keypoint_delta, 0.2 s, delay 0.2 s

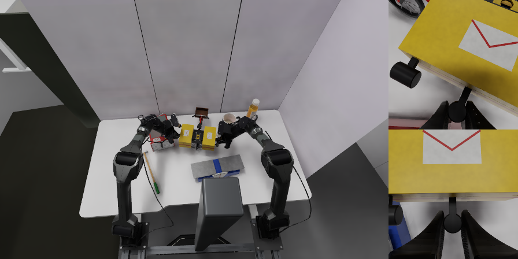R 139 964 562, -53 85 8, 15 0 99, 16. L -102 964 594, 50 85 16, 31 0 -95, 16. Camera 1072, 0 84 55, 100 0 0

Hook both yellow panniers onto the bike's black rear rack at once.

R500503501502500514497500483 L500501501497500515506500485
